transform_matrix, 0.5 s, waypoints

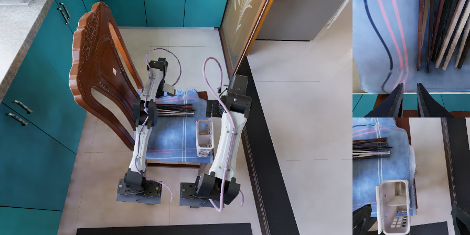R 282 -201 311, 46 -1 -89, -2 -100 0, 90. L 510 111 93, 6 13 -99, -100 -2 -6, 15. Camera -140 -36 970, 50 3 -87, 6 -100 0
right matrix: 0.885 -0.025 0.465 0.282 -0.023 -1.000 -0.009 -0.201 0.465 -0.003 -0.885 0.311; gripper: 0.090
left matrix: 0.023 -0.998 0.061 0.510 -0.992 -0.015 0.126 0.111 -0.125 -0.063 -0.990 0.093; gripper: 0.015

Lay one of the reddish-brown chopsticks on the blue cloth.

left matrix: 0.022 -0.999 0.023 0.502 -0.991 -0.019 0.134 0.115 -0.133 -0.025 -0.991 0.087; gripper: 0.014
